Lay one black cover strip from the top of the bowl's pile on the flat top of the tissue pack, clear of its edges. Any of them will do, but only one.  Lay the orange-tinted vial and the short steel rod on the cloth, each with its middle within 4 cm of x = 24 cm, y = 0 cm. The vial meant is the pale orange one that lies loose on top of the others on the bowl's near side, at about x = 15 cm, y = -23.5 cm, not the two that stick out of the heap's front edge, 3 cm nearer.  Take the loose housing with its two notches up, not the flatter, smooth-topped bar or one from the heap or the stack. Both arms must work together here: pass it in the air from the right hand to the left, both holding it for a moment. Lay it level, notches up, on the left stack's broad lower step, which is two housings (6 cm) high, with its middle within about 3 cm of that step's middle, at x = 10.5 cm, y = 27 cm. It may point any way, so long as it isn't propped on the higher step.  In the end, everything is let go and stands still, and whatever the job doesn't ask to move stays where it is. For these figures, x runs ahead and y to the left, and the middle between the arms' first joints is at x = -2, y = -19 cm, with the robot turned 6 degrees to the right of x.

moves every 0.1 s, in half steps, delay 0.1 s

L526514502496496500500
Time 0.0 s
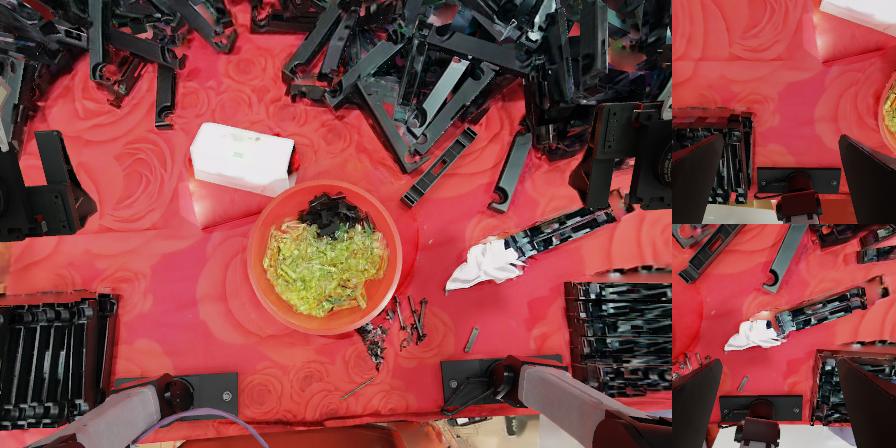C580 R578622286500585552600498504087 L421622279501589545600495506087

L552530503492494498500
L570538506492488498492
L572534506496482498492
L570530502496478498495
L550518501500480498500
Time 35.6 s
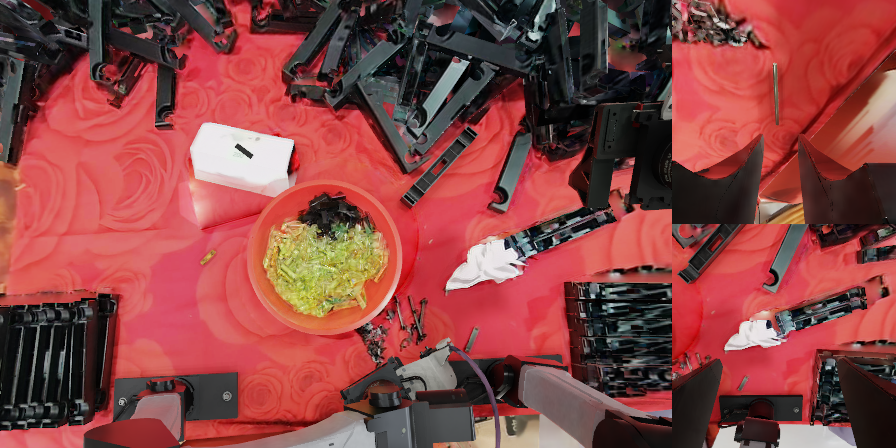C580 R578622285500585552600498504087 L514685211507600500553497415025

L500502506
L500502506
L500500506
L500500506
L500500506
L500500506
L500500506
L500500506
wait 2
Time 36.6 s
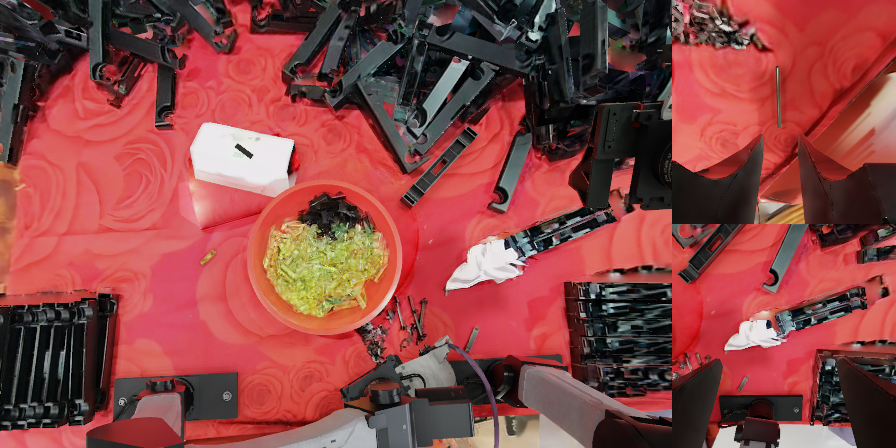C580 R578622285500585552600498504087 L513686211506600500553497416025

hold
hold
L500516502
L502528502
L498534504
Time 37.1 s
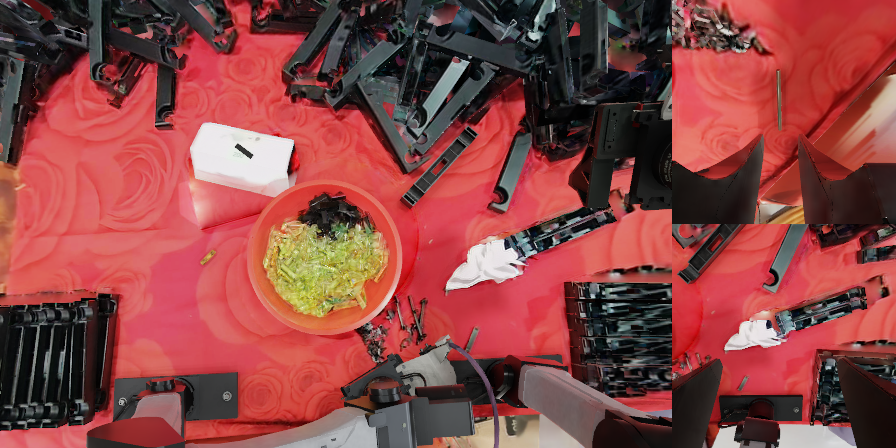C580 R578622285500585552600498504087 L514687212507600501553497415025

L492534502
L494528502
L496524500
L496516500
L496516500
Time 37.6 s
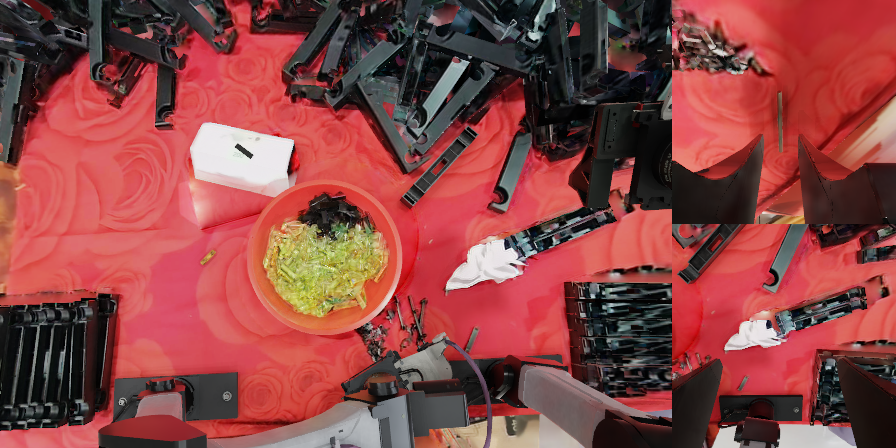C580 R578622285500585552600498504087 L514693212507600501553497415025

L496518500
L496522500
L494518500
L494510500
L496506500
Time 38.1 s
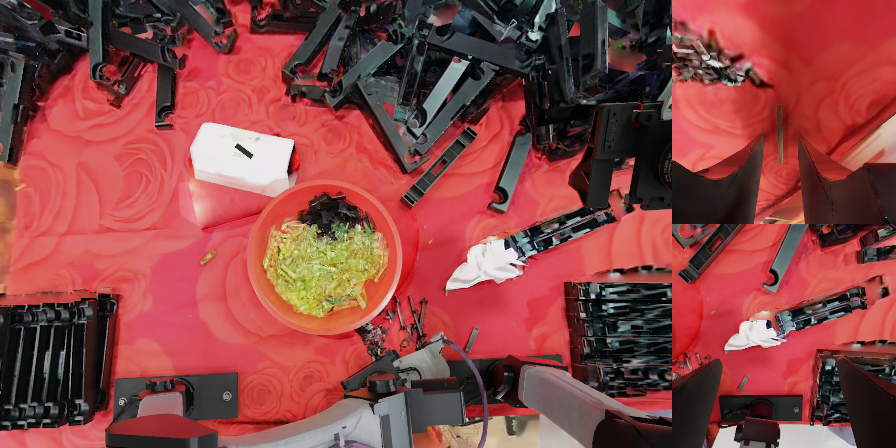C580 R578622285500585552600498504087 L514695212507600500553497415025

L496506500
L496504500
L496506500
L496506500
L496504500
L496506500
L496506500
L496506500
L496504500
L496506500
L496504500
L496506500502498500474
L496504500502498500474
L492506502502498502490
L490506503
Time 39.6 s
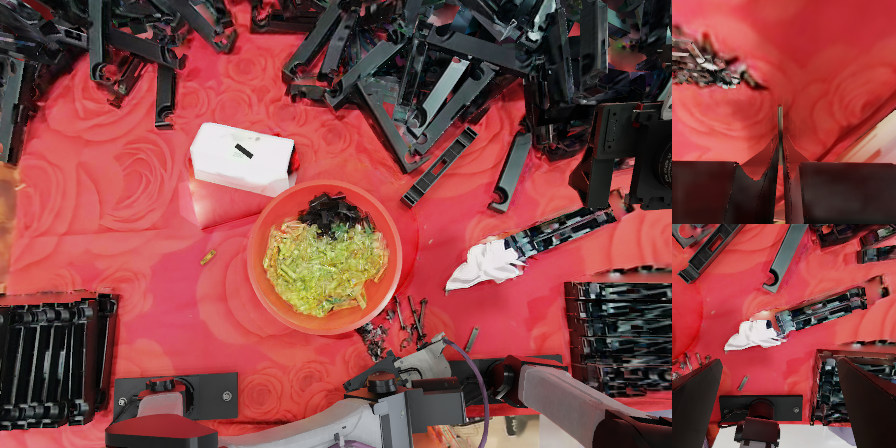C580 R578622285500585552600498504087 L515695212508600499553495415003

L490506503
L490506503
L494478504504498500498
L496452504
L487410515504490496498
L497370522503482488498
L502344536503474478498
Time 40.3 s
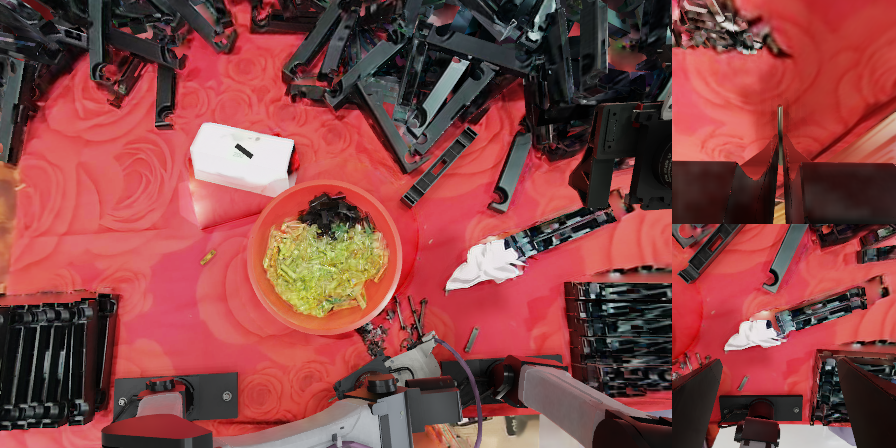C580 R578622285500585552600498504087 L508692213499600500555501416003

L497344544503470476498
L487398543503474480498
L490444535503482484498
L486474525501488490498
L481486519500492494498
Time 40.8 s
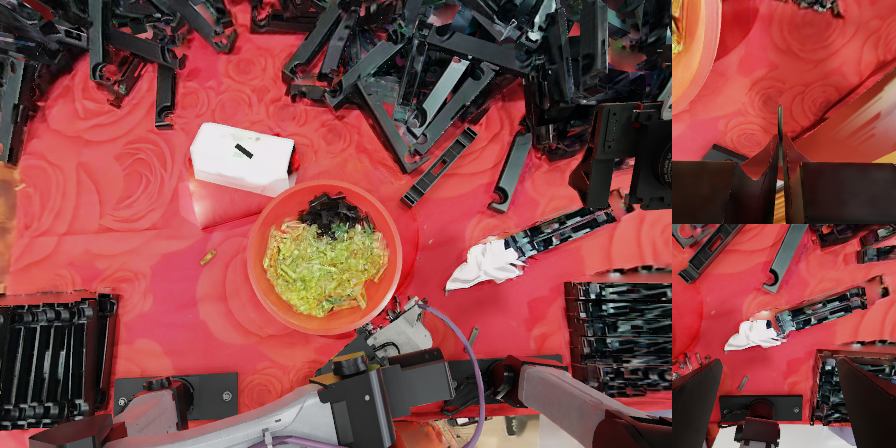C580 R578622285500585552600498504087 L504673222505600502567498426003

L481486515500494494498
L487484511500496492498
L491482509501498490498
L493484510503498490498
L493484510503498490498
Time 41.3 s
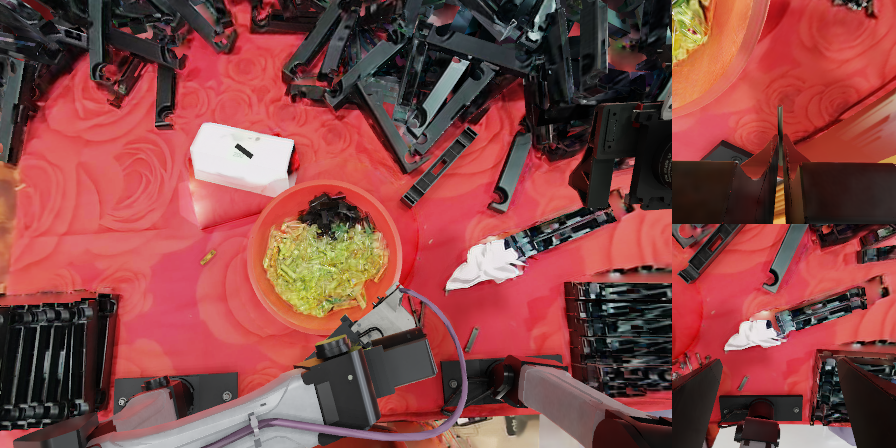C580 R578622285500585552600498504087 L500674225503600502571499430003

L493484510501498490498
L498482508501500490498
L504480504501500490498
L508480498501502490498
L508480498501502490498
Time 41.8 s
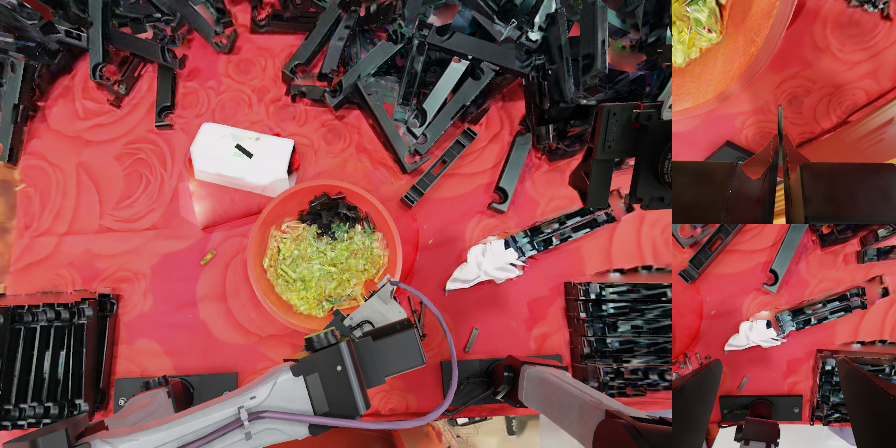C580 R578622285500585552600498504087 L498674227503600502572499431003

L508480498501502490498
L508480498501502490498
L508480498501502490498
L508480498501502490498
L508482498500500492498
L506488498
L506492498
L506494498
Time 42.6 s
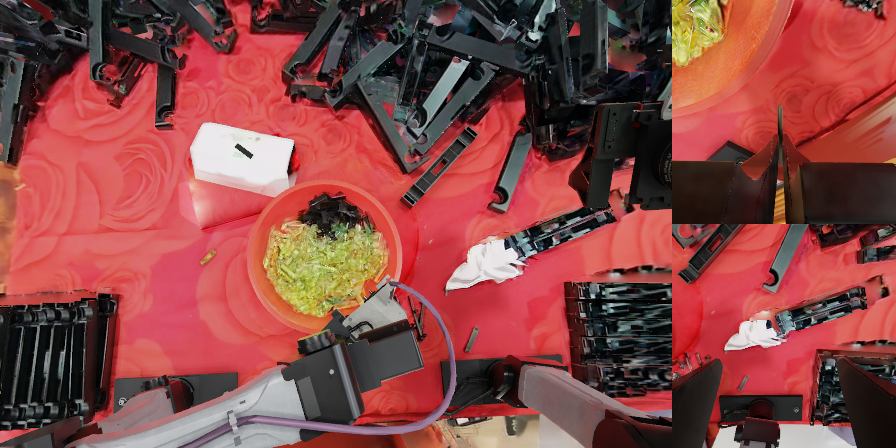C580 R578622285500585552600498504087 L498673227506600503572498430003

L506494498
L506494498
L506494498
L506494498
L506494498
L506494500
L506494500
L506494500
R490512503502504500500 L485484519500494498498
R482522507504510498500 L462474538500490498498
R474532506504514498500 L445468553502486498498
R478524499504514500500 L453476539502492500498
R474532500506522498488 L447490539500492504498
R464542506508528498488 L439500542498492506498
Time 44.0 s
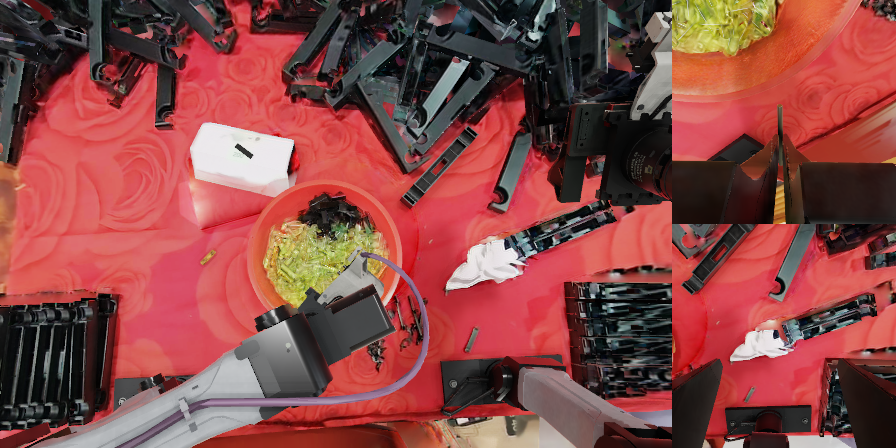C580 R574627288502584554600498501085 L492667235509600504578496438003

R455554507508532498493 L427502552498488506498
R474540502506530498500 L442506530498494506498
R478542503508532497492 L440512528496496508498
R471544508512534497492 L434516532494494508498
R461554510512536497495 L423518543494490508498
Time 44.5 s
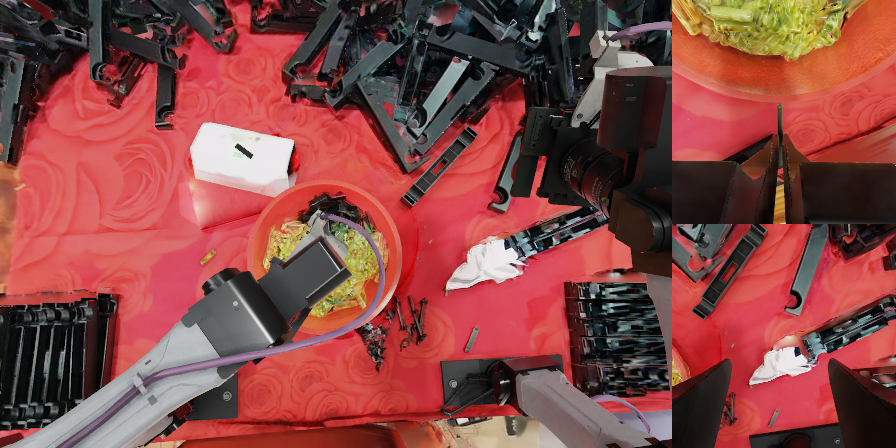C580 R564637292509581558599497489071 L481665246509599507584496446003

R478538505508532497500 L442516524494496508498
R480538507510532497492 L442514524494498506498
R473544514514534497492 L438514530494496506498
R463560514512536497495 L425516539494490506498
R477548511508532497500 L446516523494496506498
